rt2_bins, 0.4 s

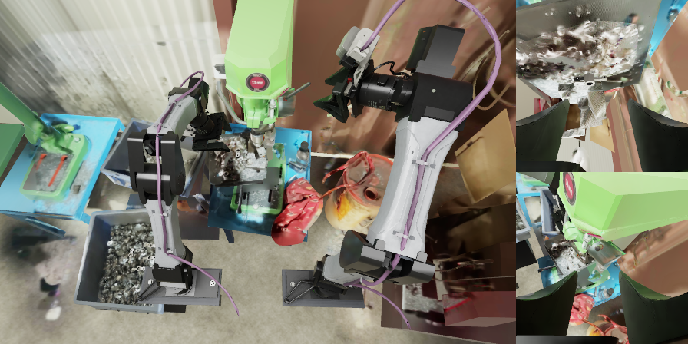R 330 -147 422, 54 79 -30, 84 -46 30, 52. L 447 99 80, 13 -23 -96, 99 -1 14, 75. Camera -82 -18 831, 48 1 -88, 2 -100 0

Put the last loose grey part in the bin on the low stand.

0 128 128 128 128 128 128 103 132 120 128 127 129 132 34
